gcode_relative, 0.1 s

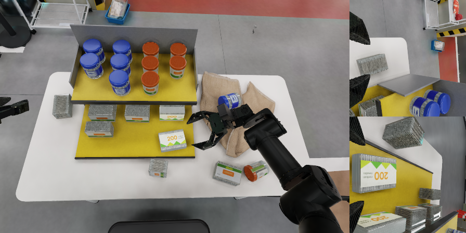R 458 -104 63, -14 86 -49, 99 16 0, 92. L 513 472 237, 72 -9 -69, -13 -99 -1, 55. Camera 149 -2 866, 44 -6 -89, -2 -100 6

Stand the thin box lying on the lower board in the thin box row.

T1 G91 G1 X-0.3 Y1.0 Z-0.4 A0.0 B0.0 C0.0 S92.5
